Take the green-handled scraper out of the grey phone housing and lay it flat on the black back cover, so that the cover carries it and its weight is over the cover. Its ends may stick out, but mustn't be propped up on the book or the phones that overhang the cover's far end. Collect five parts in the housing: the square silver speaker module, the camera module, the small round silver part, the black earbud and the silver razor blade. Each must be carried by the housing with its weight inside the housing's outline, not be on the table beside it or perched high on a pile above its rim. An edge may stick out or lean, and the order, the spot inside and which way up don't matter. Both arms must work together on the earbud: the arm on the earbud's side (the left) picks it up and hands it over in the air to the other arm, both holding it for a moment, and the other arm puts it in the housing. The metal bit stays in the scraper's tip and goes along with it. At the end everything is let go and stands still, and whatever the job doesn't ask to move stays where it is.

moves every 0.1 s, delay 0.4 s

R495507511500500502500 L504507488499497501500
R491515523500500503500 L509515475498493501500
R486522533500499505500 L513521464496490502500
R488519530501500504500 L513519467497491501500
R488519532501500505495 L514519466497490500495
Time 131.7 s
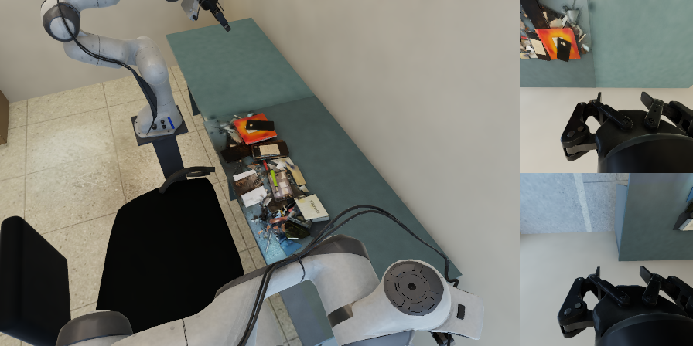C551 R578686303543588518463499593088e434639260 L454685596544588517461502592088e321640527

R488519533501500505495 L516520464496489500495
R487522538502500505500 L518522459495488500500
R490518531501500504500 L515518466496490500500
R490519532502501504500 L516519466496490500500
R490520534502501504500 L516520465496489499500
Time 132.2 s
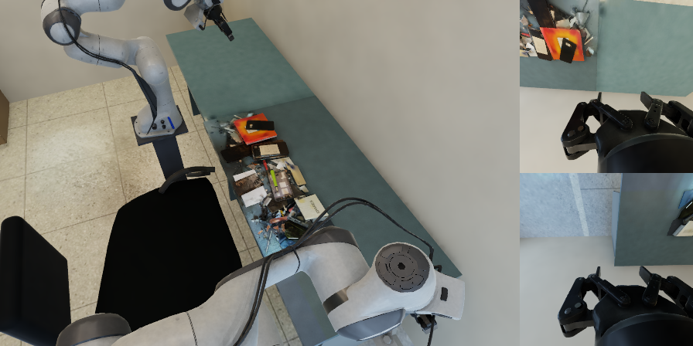C551 R573692312538591517462498592084e436637259 L457691586539590519452502588084e323640525

R488522538502501504500 L518522460495488499500
R491518531502500503500 L515518467496491499500
R491519532501500503500 L515519466496491500494
R490520534502501504500 L516520464496490500494
R488523539502501505500 L518523459495488500500
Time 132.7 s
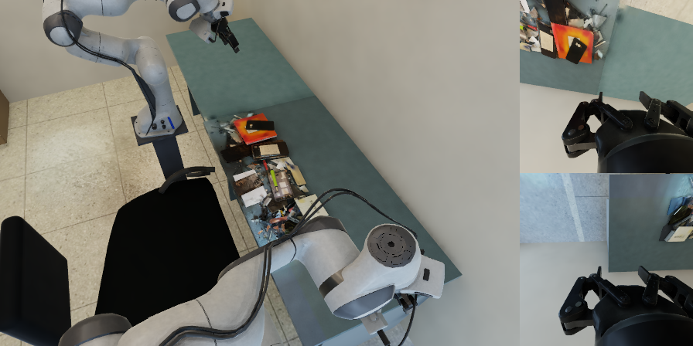C551 R568700323532593518461496592083e440634259 L462698574534592519442504581082e325637525

R491519532502501504500 L516518465496490500500
R491520533501500504493 L517518464496490500500
R490520534502500504493 L519517462495489500500
R488522539502501505495 L521519457495488500500
R491517533502501504500 L518515464496491500500
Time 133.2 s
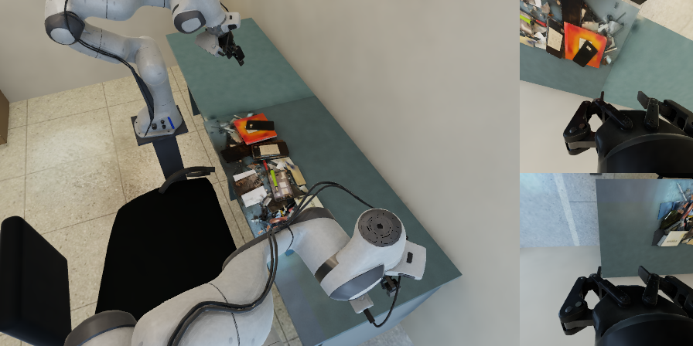C551 R564707335527595518461494592083e446629260 L466706562530593520433506574076e330634524

R491518534501501505500 L519517462495491501495
R491518537501501505500 L519518461495489501495
R489520542502501505500 L521520457494488501500
R491516536502500504500 L519516465495490500500
R491517536502500505500 L520516465495490500500
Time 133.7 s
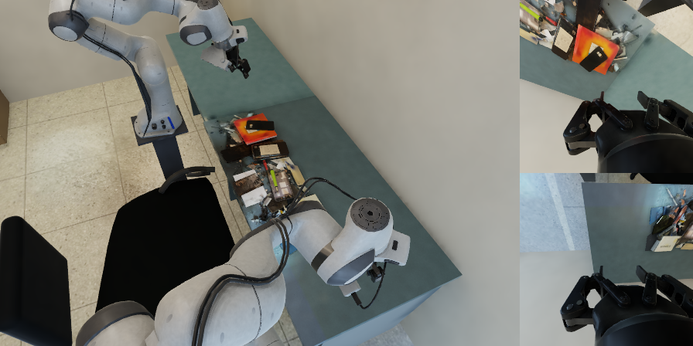C551 R559715345521596518461492592076e453624263 L470713550526594520424507565076e337629524

R490518538501501506500 L521517464495489500500
R489520542502501506500 L522520459495487501500
R491516536501501505500 L519516466496490501500
R491518537501501505493 L520517464495489501494
R490519539502501506493 L521518462494489501494
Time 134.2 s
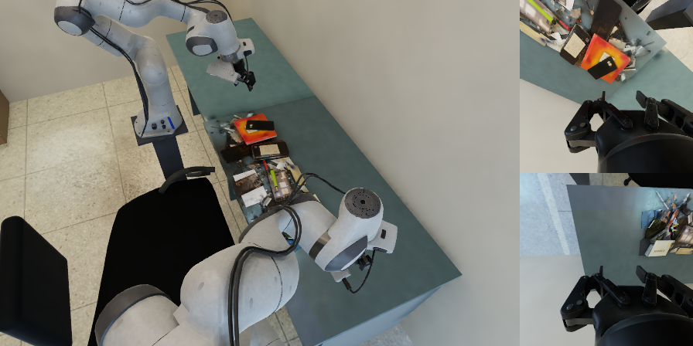C551 R554723355516597518460490591076e462618268 L474720537522596519418508556071e346624524

R488521543502501506495 L522521458494487501500
R490517537502501505500 L519517465495490500500e536493495
R490519538502501505500 L520517463495490500500e539494496
R489519539502501506500 L521518462495489500500
R487522543502501506500 L522520458495488501500
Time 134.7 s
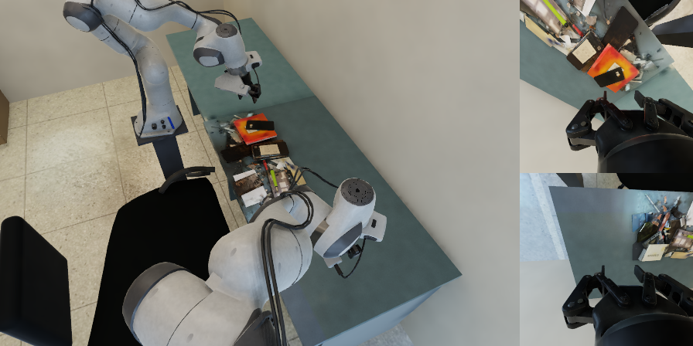C551 R550730367510598518460487591069e472615276 L479728525517597518411507545065e357620522

R490517536502501505500 L519516465495490501500
R490519538502501506500 L520516464495490501494
R489520539502501506500 L522516463495489500494
R487522543502501506500 L523519458495488500500
R489518537501501505500 L520515464495491500500
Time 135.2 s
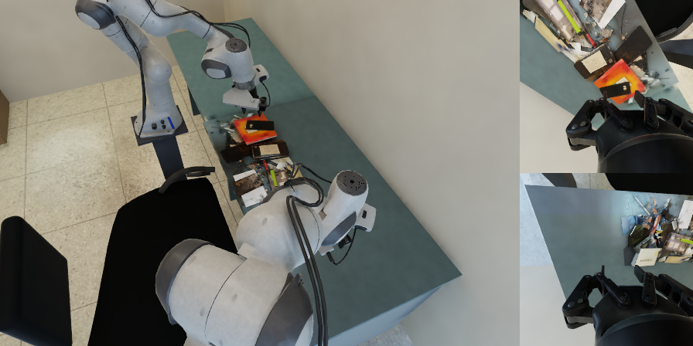C551 R545737378504598518460485591069e482613285 L483735512513598516406507533065e370618521

R489519538501501506493 L519513464495491500500
R494512528501501504494 L517506473495493500500
R494514532501501504495 L519509470496492500500
R492517535501501504500 L520512465496490499500
R492515531501501503500 L517512469497491499500
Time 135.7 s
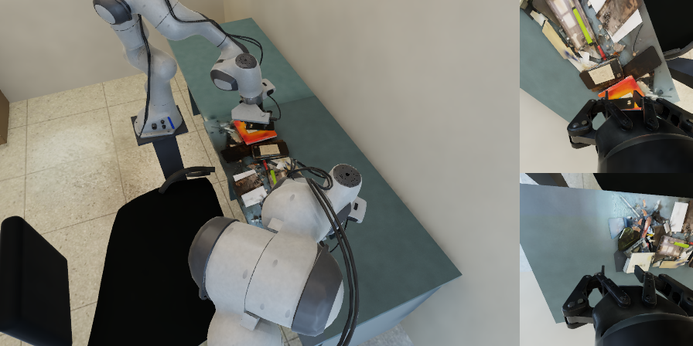C551 R540744389498598518461482590068e493613295 L487743501509599514403506522059e385617523

R495511524 L518517469499490499495
R499506515 L520521467500489500495
R502501509 L523525462500488500500
R503498506 L521522470502490501500
R503497505 L521524469502490501500
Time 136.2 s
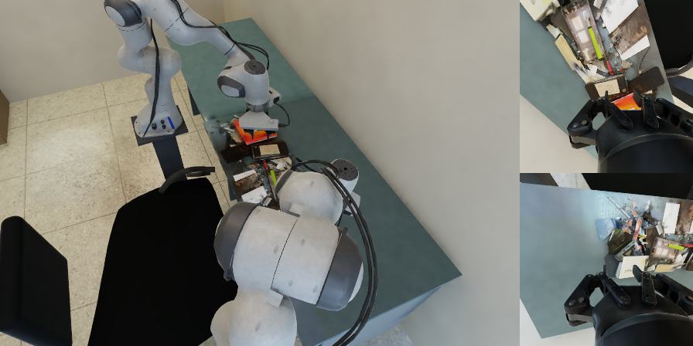C551 R537750398492598518462480590062e500615303 L491747489506600506401505512058e393619520

R502498503 L522524465501489501500
R501499502 L523525461499488502500
L521521466499490501500
L520520469499491501494
L518518473499492501494
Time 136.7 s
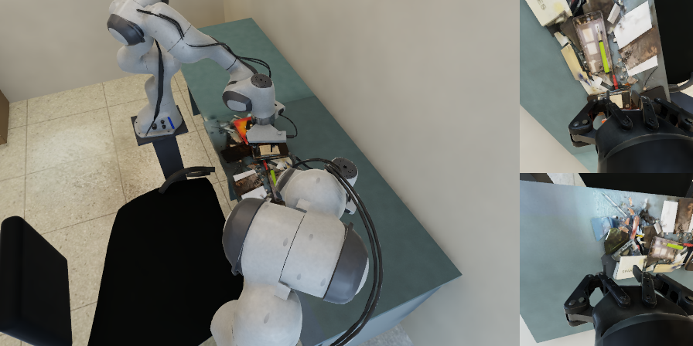C551 R537751401492598519462479590062e503616305 L495754478504600504400504501054e396627507

L517516474499492501500e511527475
L515513476499493501500e510525478
L514512479499494501500
L513510481499495501500
L512509483499495501500
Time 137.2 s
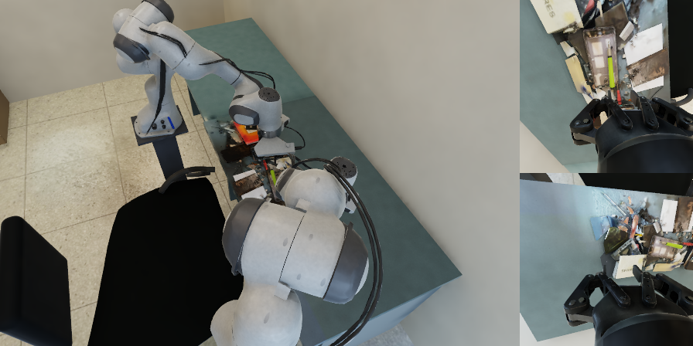C551 R537751401492598519463479590062e503616305 L499760468502600502400502490048e400635498

L511508484499496501500
L510507485499496501500
L510507484499496501500
L509506486499496500500
L508505488499497500500
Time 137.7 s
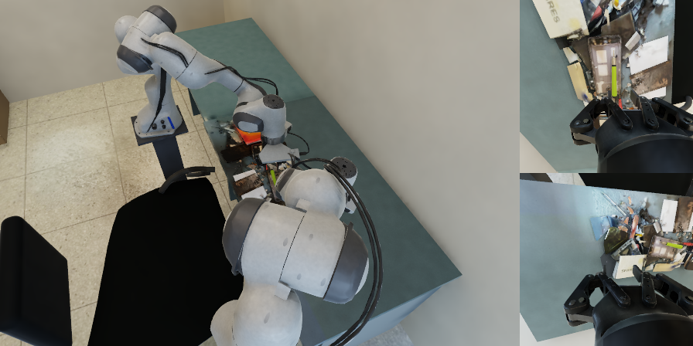C551 R537751401492598519463479590062e503616305 L502764463501600501401501485048e402640493

L507504491
L506503492
L506502493
L506502492
L505502493
